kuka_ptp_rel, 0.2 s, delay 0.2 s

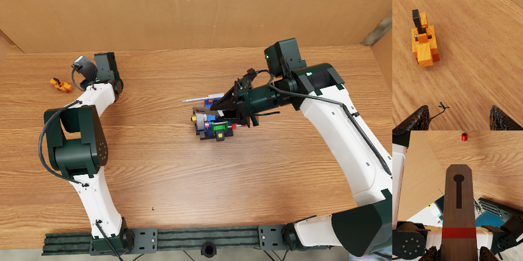R joints 15 95 89 -63 -60 50, 305 -23 290, -4 87 -48, -43 -45 -78, 22. L joints 5 131 90 -4 -43 -32, 541 419 86, 44 73 -52, 84 -54 -5, 37. Camera 62 39 785, 37 -2 -93, -3 -100 1

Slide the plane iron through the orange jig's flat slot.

R: GRIP(0.0)
L: PTP_REL {A1 0.84, A2 1.56, A3 1.31, A4 -0.33, A5 -0.83, A6 -1.51}
L: GRIP(38.2)
